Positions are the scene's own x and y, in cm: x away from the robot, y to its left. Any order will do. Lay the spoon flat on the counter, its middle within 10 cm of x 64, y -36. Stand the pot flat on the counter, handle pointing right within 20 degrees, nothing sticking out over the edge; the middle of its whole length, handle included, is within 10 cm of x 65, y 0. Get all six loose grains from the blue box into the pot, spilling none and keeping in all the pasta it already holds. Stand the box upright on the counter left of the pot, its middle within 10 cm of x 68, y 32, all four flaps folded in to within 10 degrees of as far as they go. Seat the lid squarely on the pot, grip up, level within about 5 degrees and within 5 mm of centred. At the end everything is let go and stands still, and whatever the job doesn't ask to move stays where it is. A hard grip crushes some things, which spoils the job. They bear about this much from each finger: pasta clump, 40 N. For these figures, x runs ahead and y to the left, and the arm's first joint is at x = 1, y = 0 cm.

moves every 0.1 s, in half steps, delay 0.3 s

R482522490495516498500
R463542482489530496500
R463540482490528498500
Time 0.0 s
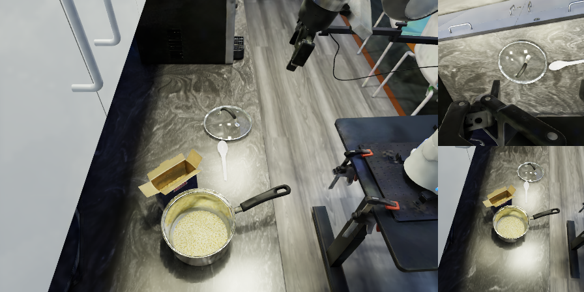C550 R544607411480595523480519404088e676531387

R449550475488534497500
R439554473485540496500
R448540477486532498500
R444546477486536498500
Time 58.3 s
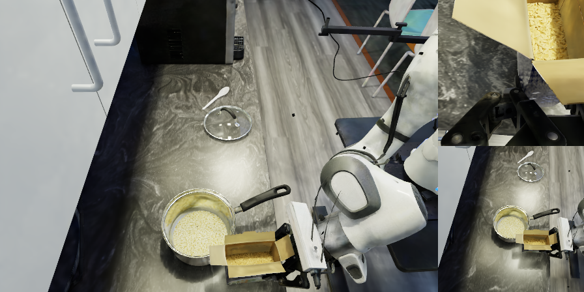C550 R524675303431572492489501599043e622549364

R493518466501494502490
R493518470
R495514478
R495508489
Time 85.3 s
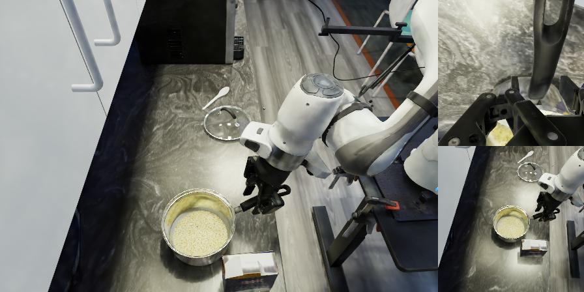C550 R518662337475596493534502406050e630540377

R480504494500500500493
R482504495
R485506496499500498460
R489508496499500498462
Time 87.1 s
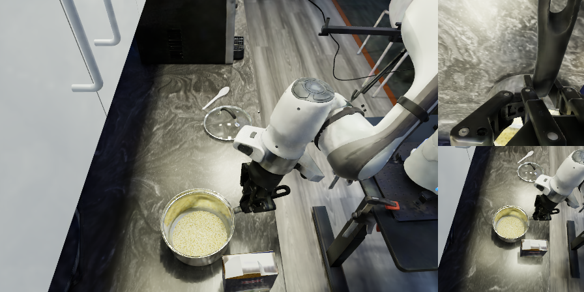C550 R515663337475597492534501406023e627542376

R498480582501448502490
R496480579502446504490
R494480575502446504490
R491480568500444504490
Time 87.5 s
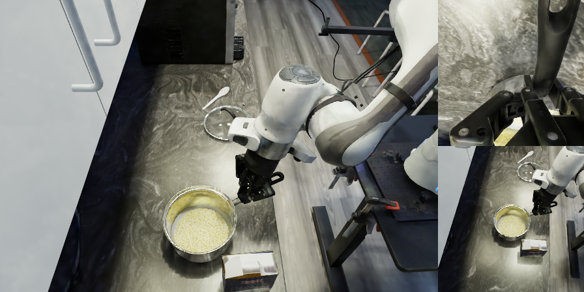C550 R514663344478597487551500414023e626542380

R485480564500444504490
R478480558500444504490
R471480553500444504490
R464482547500444504490
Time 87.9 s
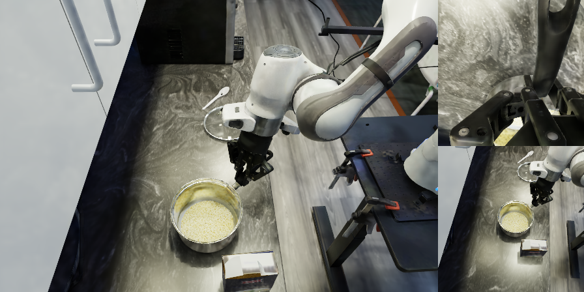C550 R513663357483597482572499430023e626542385

R460482542498444505490
R456482539498444505490
R456482538498444505490
R453482537500444504490
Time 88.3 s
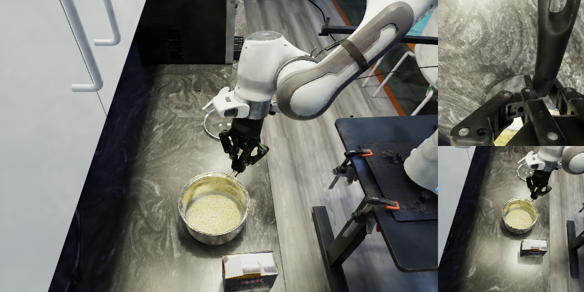C550 R511663366489597478588499452023e623544390

R452482535501444506490
R451482533502444505490
R452482530502446505490
R460482523502458505490
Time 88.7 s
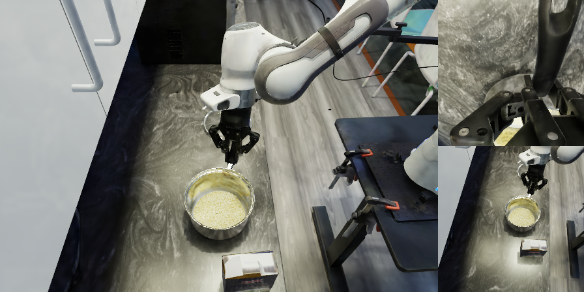C550 R507663372496596473598498478023e617548394

R461484520502462505490
R464484516504464505490
R466482517504466505490
R470482516504472505490
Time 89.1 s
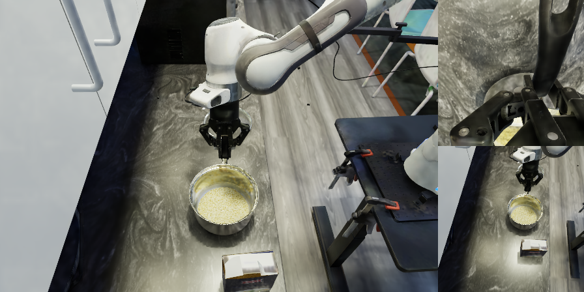C550 R502662376502596472600499501023e612553397

R477490513504482505490
R483496510504488505490
R486502508504492505490
R489506509504494505490
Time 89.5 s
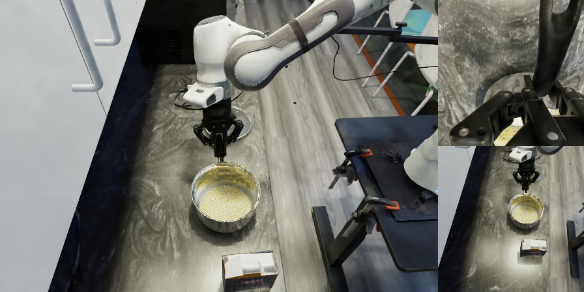C550 R499662377505596472599499515023e608557398

R491506509504496505490
R491504509506496504490
R491504509507496506490
R491504509507496506490
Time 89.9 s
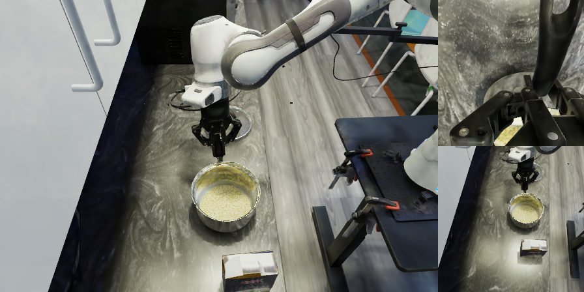C550 R498663377506596471598499518023e607558399

R491504509507496506490
R491504509504496505490
R493504508504498505490
R493504508
R494504507
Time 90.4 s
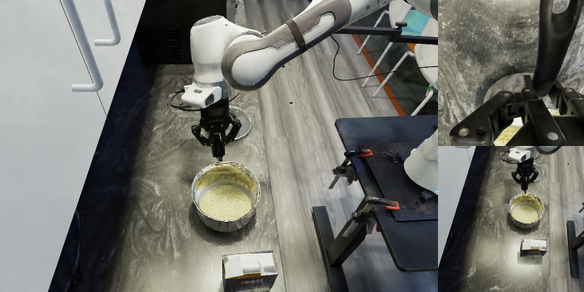C550 R498663377506596473598499519023e607558399

R497504503
R499504503
hold
R502504499
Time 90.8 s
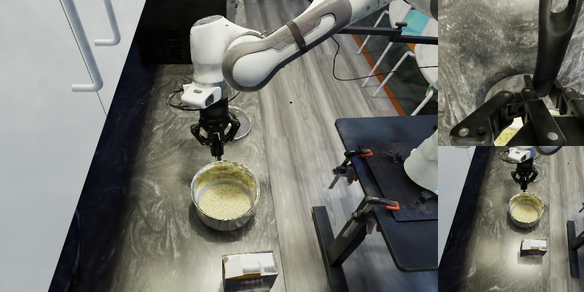C550 R497663378505596474598501520023e607558399

R502504499
R502504499
R502504499499502498524
R502502499499502498524
R502502499499502498524
R505498498499500498516
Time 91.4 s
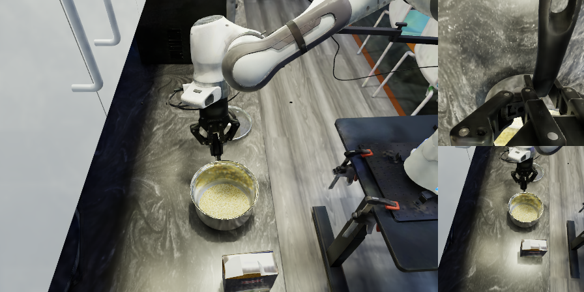C550 R497663379504597474598501520023e607558399

R503458503499500498507
R500420511
R511386524504488500500
R526364534507476501500
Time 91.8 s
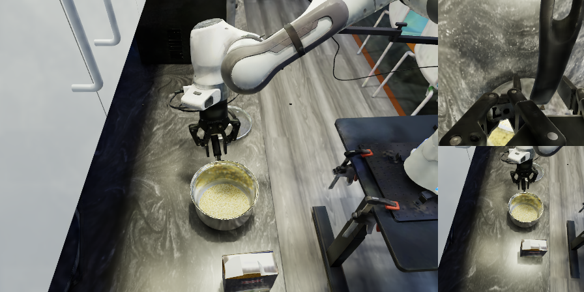C550 R496665379504596474598501519047e607559399

R538390555510468502500
R546424572512466501500
R547458575512468501500
R546486582509466500500
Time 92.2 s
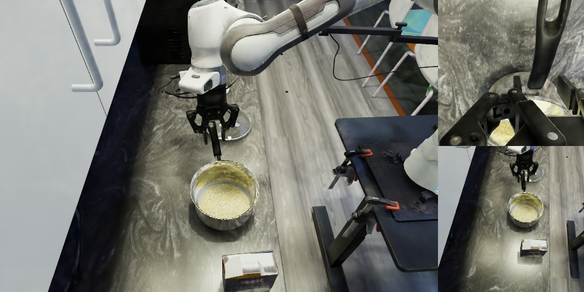C550 R496652383503597476597503525046e609556399

R547498584509466500500
R546500578509468500500
R544500579512468501500
R541500580512466503500
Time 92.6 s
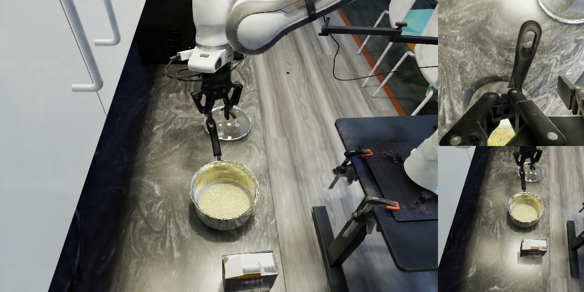C550 R498647396503598483591504541046e613553401

R537500571511468506500
R533506573511468506500
R532508571511470506500
R530508566511472506500
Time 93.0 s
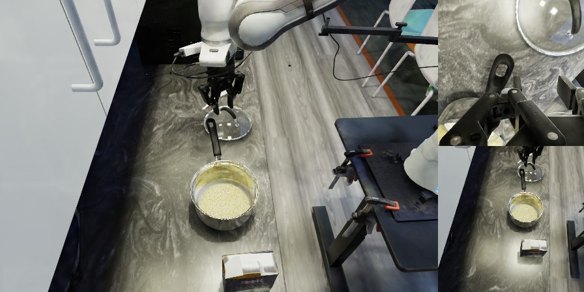C550 R502649409504599488583503556046e614553404

R527502545508480503500
R526504532506482504500
R522506525505486502500
R522508521505488502500
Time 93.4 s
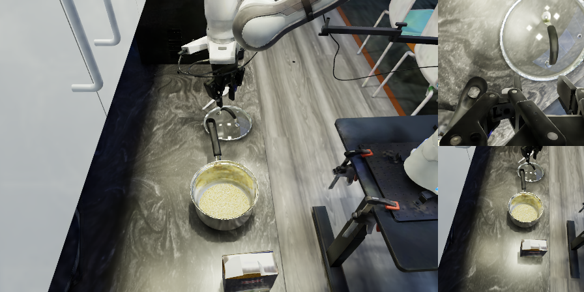C550 R503653421503600494574502567046e615552407

R522506519505490502500
R520504515503490503500
R517502514503492501500
R517502514503492501500
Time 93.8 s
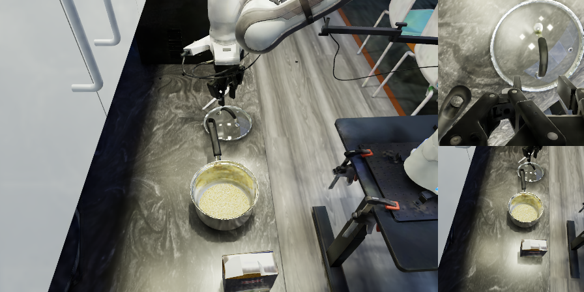C550 R504655425501600496569502573046e616552408

R517502514503494501500
R517502514503494501500
R515500509e515490509
R513496505e514490507
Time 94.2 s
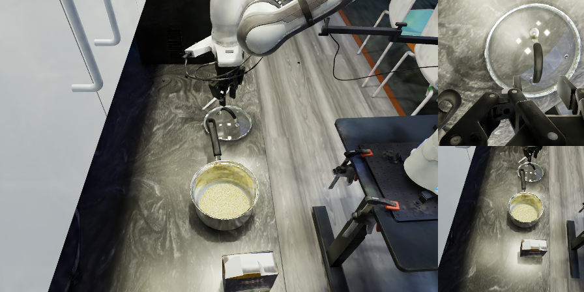C550 R505657427500600497566502575046e616552408

R511492500
R509492496
R508494494
R510494493
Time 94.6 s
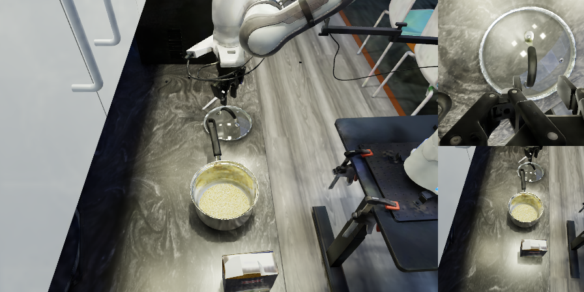C550 R506658429500600499564501577046e617552409

R509494496
R508494499
R509492500
R506492499
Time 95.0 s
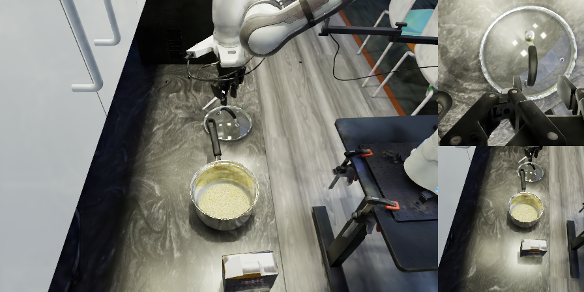C550 R506658429500600498564501577046e617552410

R504494500
R502498499
hold
hold
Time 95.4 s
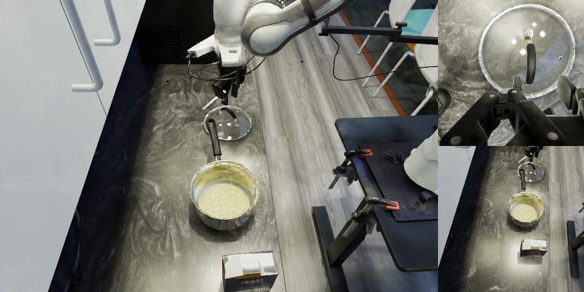C550 R507658429500600498564501577046e618552410

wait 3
R492528501
R487554501
R488576503
R488588503500502500500
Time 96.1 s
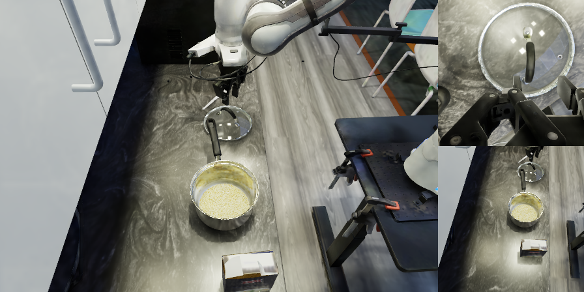C550 R507658429500600499564501577046e618551409

R489576505
R491560504
R491534504502502499494
R491516504502502499494e491514513
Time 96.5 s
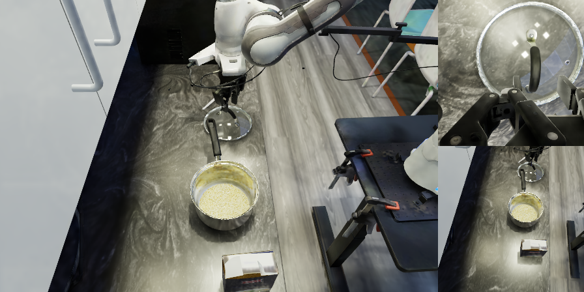C550 R507666429500600498564502577046e616554411

R491506504502500499491e495512513
R490504502502500499495
R492506501500500500491
R494508501499500498495
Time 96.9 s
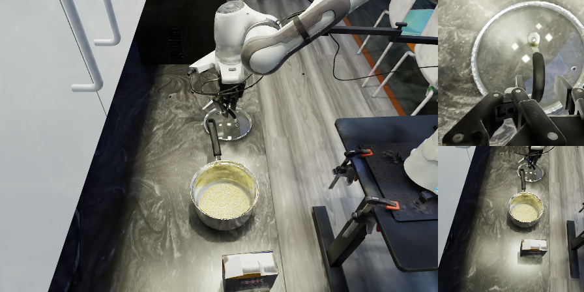C550 R507671429500600499565501576040e614556412

R494508501499500498466
R492504501499500498469
R492502501500500500472
R495498502500500500482
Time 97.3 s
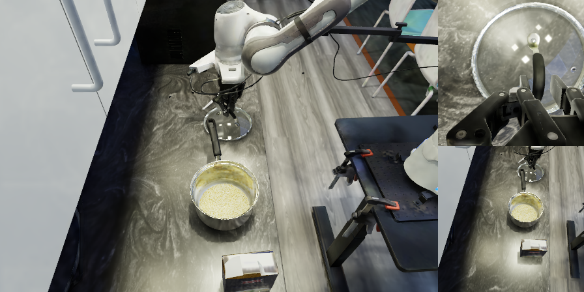C550 R506671429500600499564501576029e614556413

R498498501499500498486
R500498500499500498486
R500498500499500498486
hold
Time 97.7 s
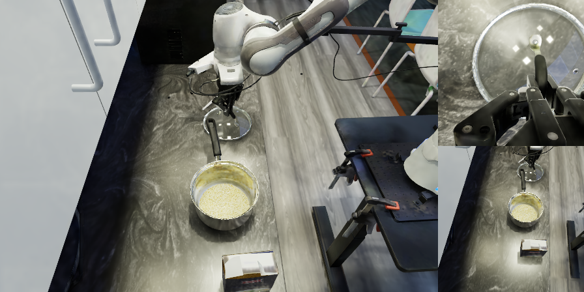C550 R505672429499600499564501576014e613557413

hold
hold
hold
R511452500504506505490
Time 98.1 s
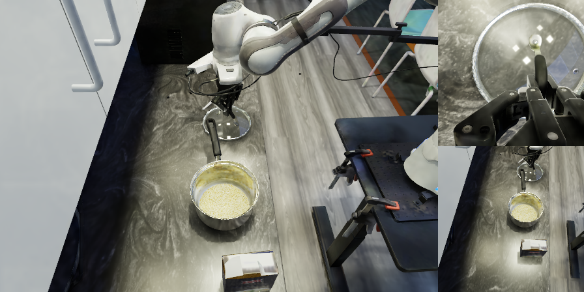C550 R505672429500600499565501576014e613557414

R519406498506512508490
R541366493510516513490
R563340485511518515490
R568374480509514511490
R586386461507514510490
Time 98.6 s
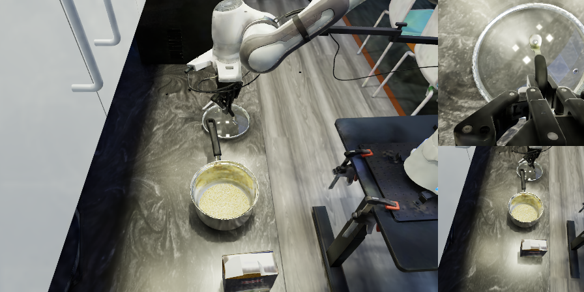C550 R504668430498600500567501574014e615555413

R596396446506514508490
R589412429504514509490
R580422420506512508490
R570432418506510508490
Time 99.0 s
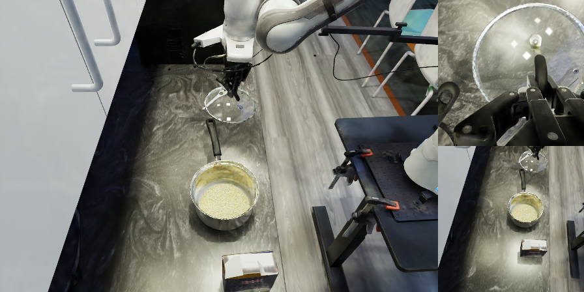C550 R509649427493600505571502570014e626545406

R556452440503508507490
R541460435502506505490
R530466430501506506490
R520466414500506504490
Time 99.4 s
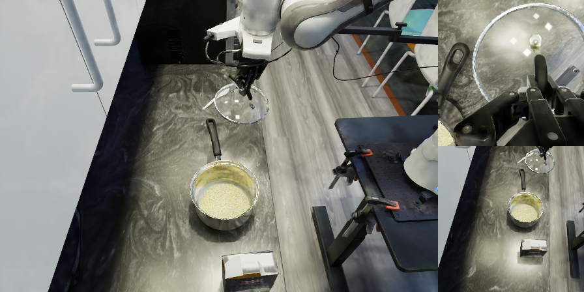C550 R517639415491599507574502567014e636538398

R519470430500504504490
R511472427
R506474425
R501476414
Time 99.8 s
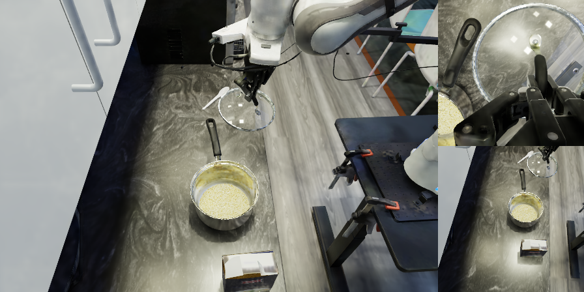C550 R520636405491599508575502566014e640536393

R500478432
R491478432499500503490
R484478430498498501490
R473478420
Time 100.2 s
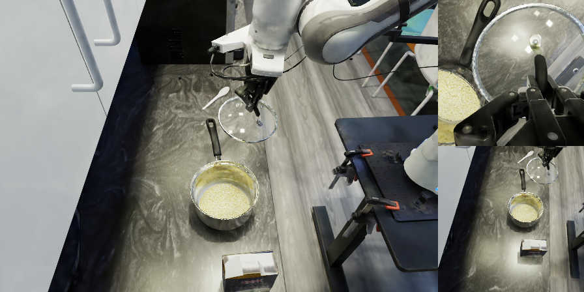C550 R520635393491599508575502566014e641535391

R473484435
R465490432497496499490
R462494430497494497490
R456496421497494497490
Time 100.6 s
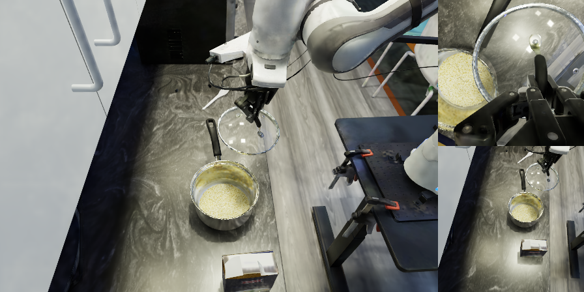C550 R519633381491599507574502567014e639536390

R460496435
R456500432495494498490
R453502429494492496490
R451504426494492496490
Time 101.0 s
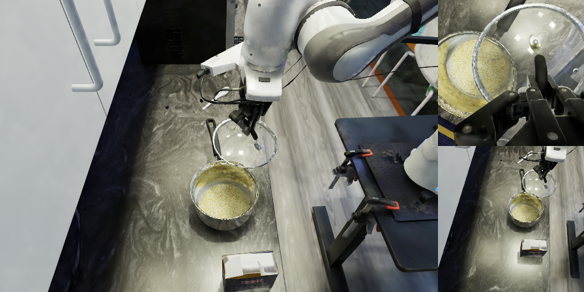C550 R516633371493600505572501569014e634538390

R453504436496494495490
R457510443497494497490
R462512454497494497490
R466512458497494497490
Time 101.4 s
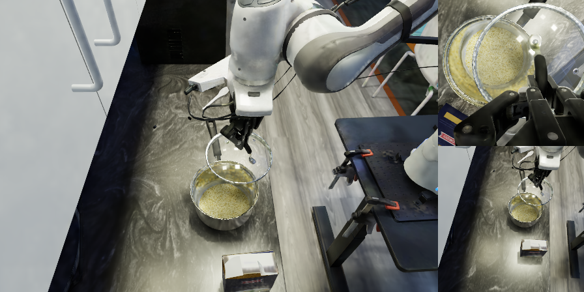C550 R511635361496600503569501572014e627542391

R471510465
R473506469
R477504473498498501490
R480500476
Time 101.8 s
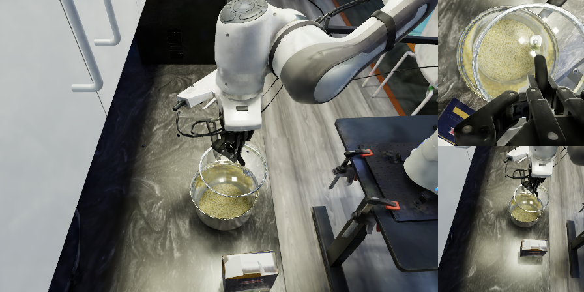C550 R507638354499600501567500574014e620546391

R483500477498496501490
R483500477
R483500477
R485498482
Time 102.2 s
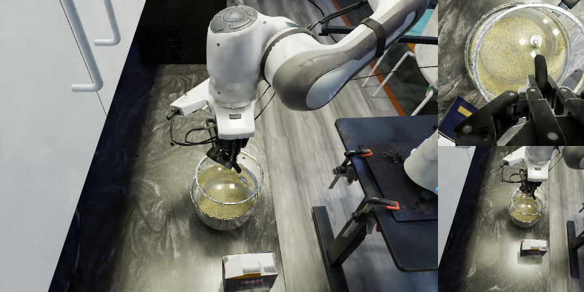C550 R505640351500600499566501575014e616549391

R489494485
R491492491
R492490493
R492490493
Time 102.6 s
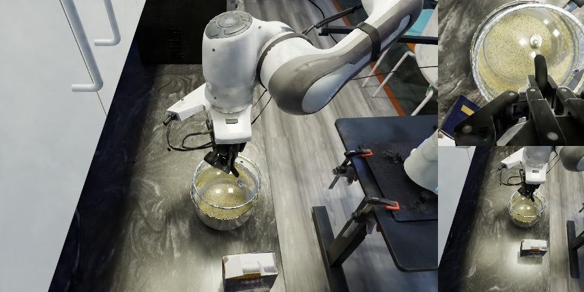C550 R504642349501600498565501576014e614550390

R494490492
R495492494
R497496497
hold
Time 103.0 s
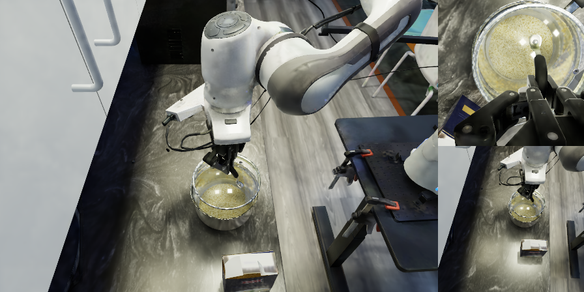C550 R503641349500600498565501576014e614551390

R500500504
R500500504
hold
hold
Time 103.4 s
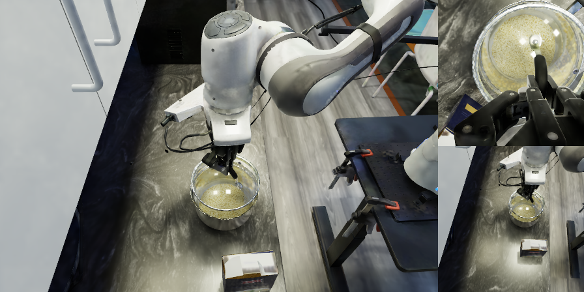C550 R503641348499600499565501576014e614551389

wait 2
R500510500
R498520501
R498526501
R498530501
R497532499
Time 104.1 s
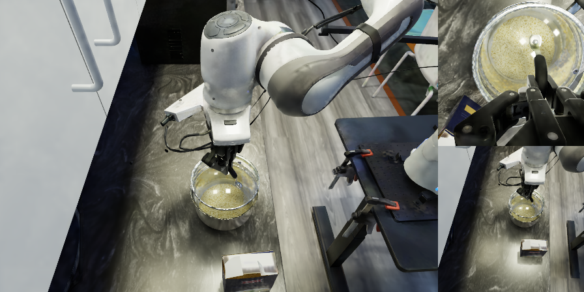C550 R503641348500600499565501576014e614551389

R497530497
R497526497
R498524496
R498524496
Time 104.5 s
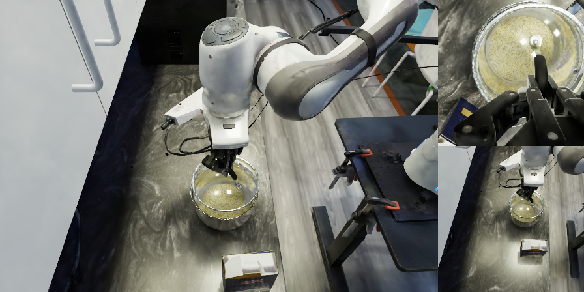C550 R503644349501600500565500576014e613552389

R499520498
R499516498
R499514498
R499512498
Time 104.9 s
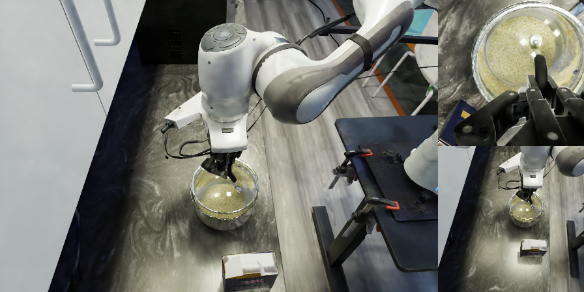C550 R503646348501600499565500576014e612552390

R499510498
R502510499
R503506501
hold
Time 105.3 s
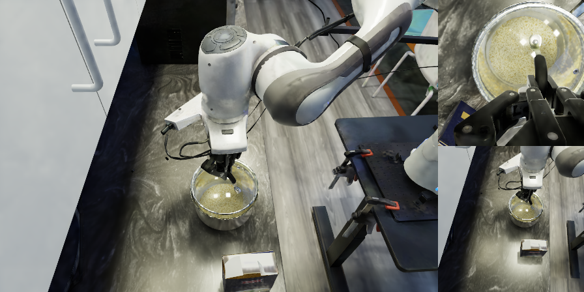C550 R502647348500600499565500576014e612553390

R502498504
R502494504
R502494504
R502494504
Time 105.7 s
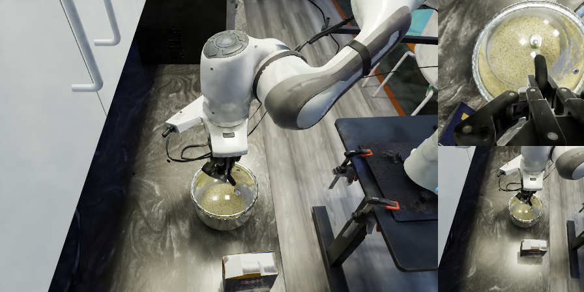C550 R502648348500600499565501576014e612553390

R502494504
R503496503
R503498501
R504500500
R504500498
hold
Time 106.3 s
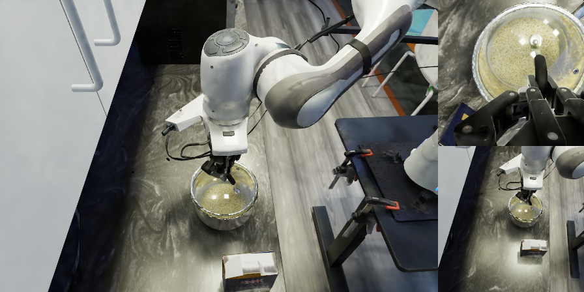C550 R502648348499600499565501576014e612552390

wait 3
R501504497
R501508497
R501512497
R499514498
R497516499
R495518498
R495520498
